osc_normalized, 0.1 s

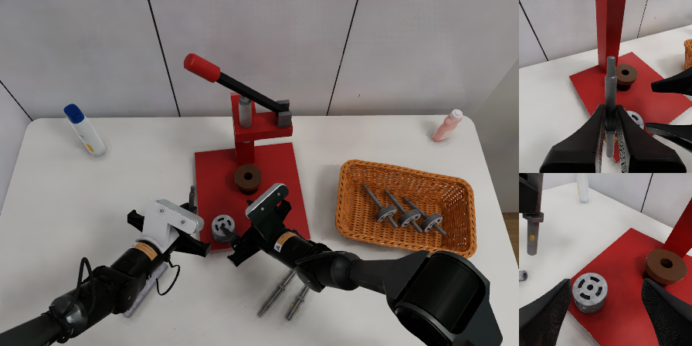R 332 39 114, 61 64 -47, 73 -69 1, 72. L 322 134 178, 78 -40 -48, -44 -90 4, 10. Camera 6 5 927, 47 -1 -88, -2 -100 0

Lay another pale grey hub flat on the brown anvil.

[-0.015, 0.010, -0.006, 0.006, -0.005, 0.009, -0.46, -0.002, 0.001, -0.003, -0.005, 0.004, -0.003, 1.00]
